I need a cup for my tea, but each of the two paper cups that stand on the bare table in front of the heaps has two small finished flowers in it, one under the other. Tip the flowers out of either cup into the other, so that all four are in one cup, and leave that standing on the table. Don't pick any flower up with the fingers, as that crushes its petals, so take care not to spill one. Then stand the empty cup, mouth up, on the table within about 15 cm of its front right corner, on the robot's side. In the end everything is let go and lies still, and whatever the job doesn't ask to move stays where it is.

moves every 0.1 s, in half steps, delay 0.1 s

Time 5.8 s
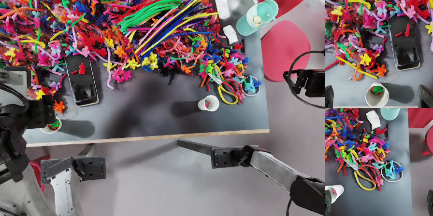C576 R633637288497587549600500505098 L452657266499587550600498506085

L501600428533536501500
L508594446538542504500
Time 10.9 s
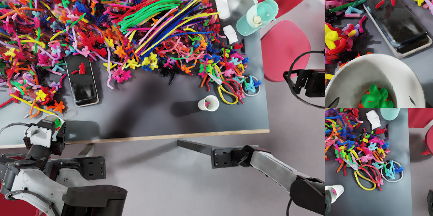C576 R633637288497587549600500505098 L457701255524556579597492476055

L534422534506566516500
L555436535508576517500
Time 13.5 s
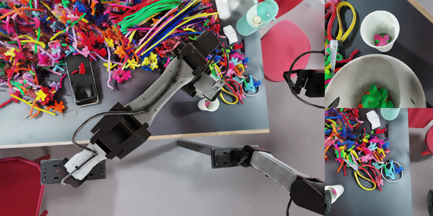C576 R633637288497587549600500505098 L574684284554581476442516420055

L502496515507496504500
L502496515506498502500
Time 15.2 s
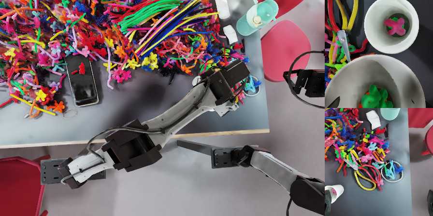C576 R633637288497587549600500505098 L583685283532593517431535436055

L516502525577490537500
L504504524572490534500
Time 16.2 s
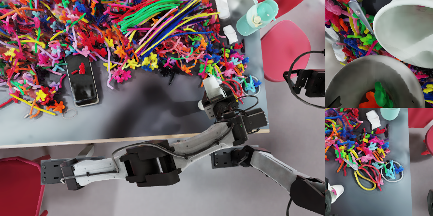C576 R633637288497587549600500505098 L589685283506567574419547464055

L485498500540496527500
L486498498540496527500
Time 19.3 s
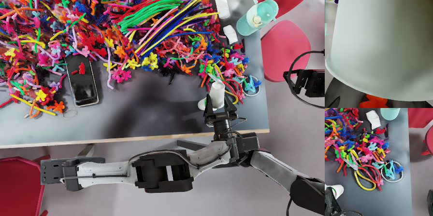C576 R633637288497587549600500505098 L591683279491515598402517489055

L498494499503500511500
L498490501502500507500
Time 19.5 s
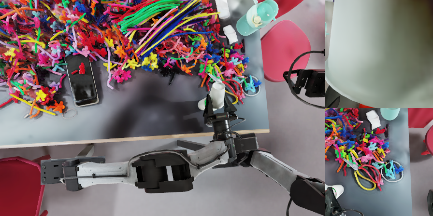C576 R633637288497587549600500505098 L591683279491513599402514489055

L501488502
L502488501
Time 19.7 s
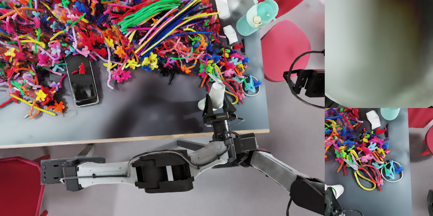C576 R633637288497587549600500505098 L590684279491513599401511489055

L500488500
L500488500
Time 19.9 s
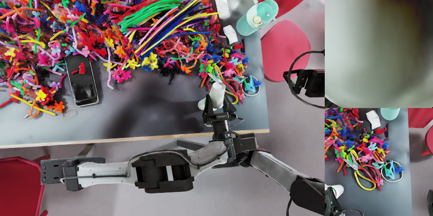C576 R633637288497587549600500505098 L591684279491512599401511489055

L502488501
L502490501
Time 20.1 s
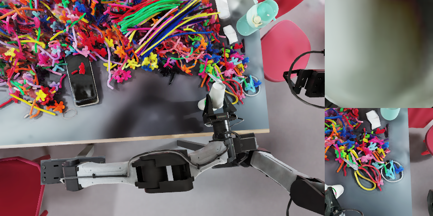C576 R633637288497587549600500505098 L590683279491512599401510489055

L502490501
L502490501
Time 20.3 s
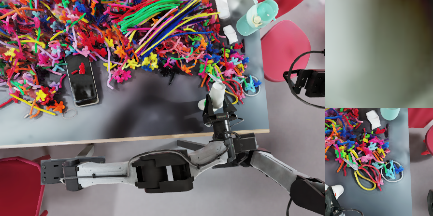C576 R633637288497587549600500505098 L590683279491512599401510489055

L502490501
L502490501
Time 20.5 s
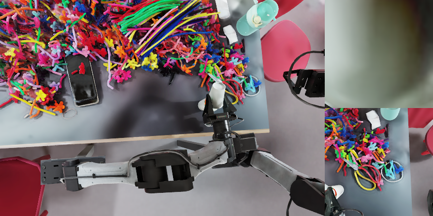C576 R633637288497587549600500505098 L590683279491512599401510489055

L502490501
L502490501
L502490501
L500490500
L500490500
L500490500
L500492500
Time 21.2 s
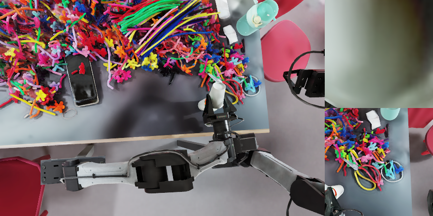C576 R633637288497587549600500505098 L591683279491512599401511489055

hold
hold
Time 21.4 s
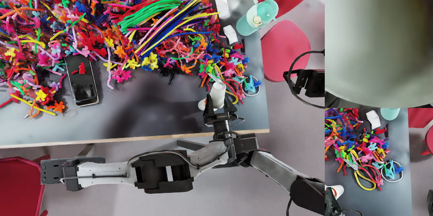C576 R633637288497587549600500505098 L591682279491512599401511489055

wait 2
L508496502495502486500
L514492504488504474500
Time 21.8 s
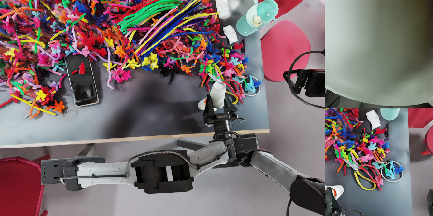C576 R633637288497587549600500505098 L591682279491512599401511489055

L528490505480508451500
L539488508472510435500
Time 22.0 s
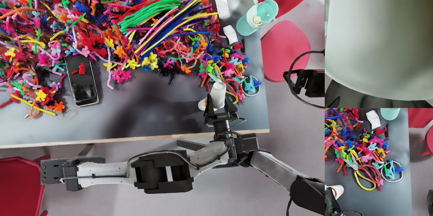C576 R633637288497587549600500505098 L591682279492514599402517490055

L553492510465510420500
L563500511461510413500
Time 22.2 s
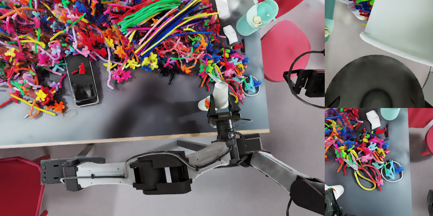C576 R633637288497587549600500505098 L594680278498521598405531491055

L571510506456508410500
L573516507451508410500
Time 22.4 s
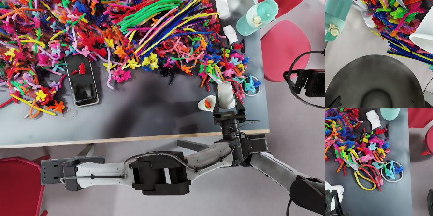C576 R633637288497587549600500505098 L598679278504527596411545491055

L577518508448504409500
L577526506445504413500
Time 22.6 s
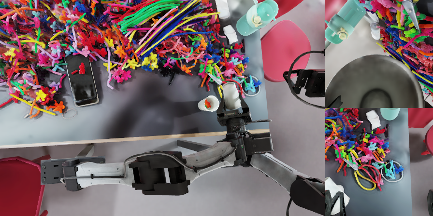C576 R633637288497587549600500505098 L603679277513535593423563487055

L581530499440504416500
L582546495436504421500
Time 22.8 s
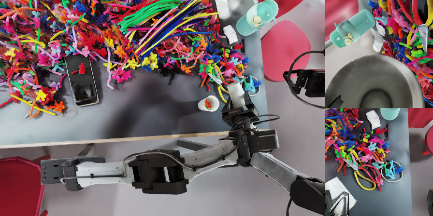C576 R633637288497587549600500505098 L610676277526542587444580478055

L584554487431504424500
L585564483428504427500
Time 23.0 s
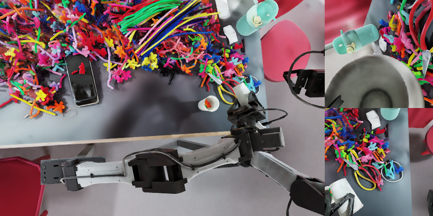C576 R633637288497587549600500505098 L614675276534546582457585470055

L585578477422504434500
L583582475419504439500
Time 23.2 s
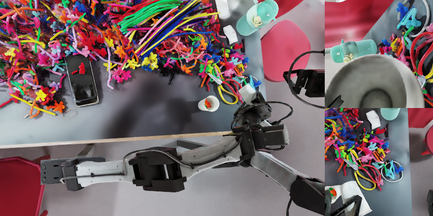C576 R633637288497587549600500505098 L622673275547550573480586454055

L581580468414504442500
L576576464411506445500
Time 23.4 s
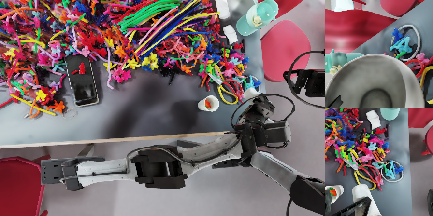C576 R633637288497587549600500505098 L626674273555552565490582443055

L573578459406506450500
L570580456402506455500
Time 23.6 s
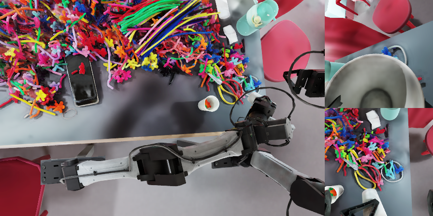C576 R633637288497587549600500505098 L633676270566554552504566425055

L565594451400508463500
L558608447398510471500
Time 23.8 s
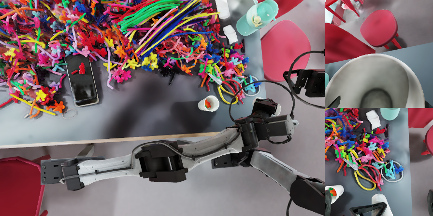C576 R633637288497587549600500505098 L638677266574554540512548413055

L543628454411508483500
L533642463426508491500
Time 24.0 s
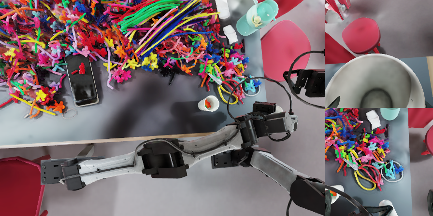C576 R633637288497587549600500505098 L643681262580554527514527405055

L516636477449506499500
L505628489465504505500
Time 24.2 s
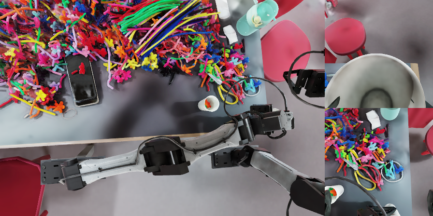C576 R633637288497587549600500505098 L646686259583553518513511402055

L492622498477504510500
L489624503484504514500
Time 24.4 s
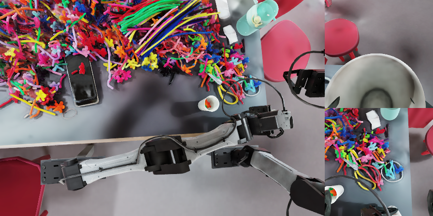C576 R633637288497587549600500505098 L647688258585551514513505401055

L486624507485504517500
L485614509488502515500
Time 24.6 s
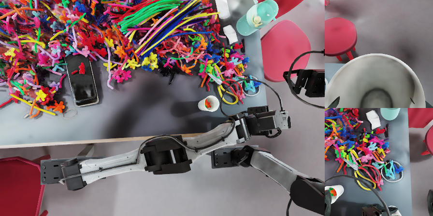C576 R633637288497587549600500505098 L647690257585552513513504401055

L485608509488502515500
L483606508489502518500
